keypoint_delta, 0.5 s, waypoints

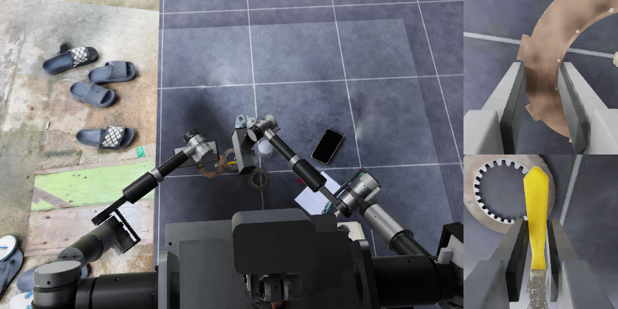R 5 1410 489, -19 98 3, 19 6 -98, 10. L -135 1382 461, 0 100 0, 98 0 20, 17. Camera 1491, -1 94 34, 100 1 0

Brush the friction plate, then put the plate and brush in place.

R498498500501501490497500510 L501501498484501495517501502
